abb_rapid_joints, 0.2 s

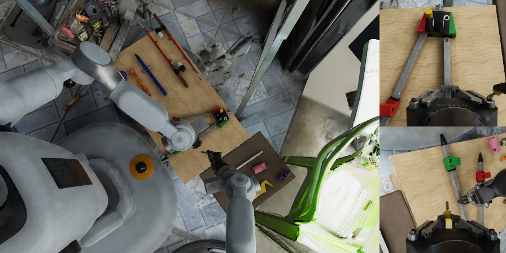R joints 1 44 -83 82 -28 25 -14, 432 -104 225, 7 55 -83, 33 77 54, 12. L joints 18 -74 59 -81 -118 15 -68, 436 -21 179, 25 0 -97, -3 -100 -1, 12. Camera 279 -181 1424, 13 17 -98, 81 -58 0
T_ROB_R: MoveAbsJ [0.8,44.5,-83.0,81.7,-28.1,24.9,-13.7], vmax, fine, tool0;
T_ROB_R: g_MoveTo 12.0;
T_ROB_L: MoveAbsJ [18.0,-74.0,59.1,-80.5,-118.0,15.3,-68.2], vmax, fine, tool0;
T_ROB_L: g_MoveTo 11.9;

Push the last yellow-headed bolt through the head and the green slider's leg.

T_ROB_R: MoveAbsJ [0.4,44.8,-83.3,80.0,-37.8,25.5,-5.7], vmax, fine, tool0;
T_ROB_R: g_MoveTo 0.0;
T_ROB_L: g_MoveTo 0.0;
